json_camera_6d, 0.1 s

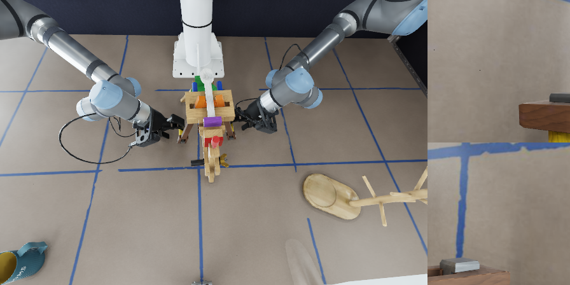R -149 -36 733, 49 30 82, -87 29 41, 87. L 87 -66 757, -58 39 72, -81 -16 -56, 88. Camera 703, 5 -41 -91
{"right": {"position": [-0.149, -0.036, 0.733], "rotation": [0.111, 0.907, -0.405, -0.865, 0.289, 0.410], "gripper": 0.087}, "left": {"position": [0.087, -0.066, 0.757], "rotation": [0.108, 0.906, -0.409, -0.810, -0.158, -0.564], "gripper": 0.088}}

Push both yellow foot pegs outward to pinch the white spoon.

{"right": {"position": [-0.156, -0.036, 0.730], "rotation": [0.111, 0.907, -0.406, -0.873, 0.284, 0.396], "gripper": 0.088}, "left": {"position": [0.096, -0.067, 0.757], "rotation": [0.108, 0.907, -0.408, -0.821, -0.150, -0.551], "gripper": 0.088}}
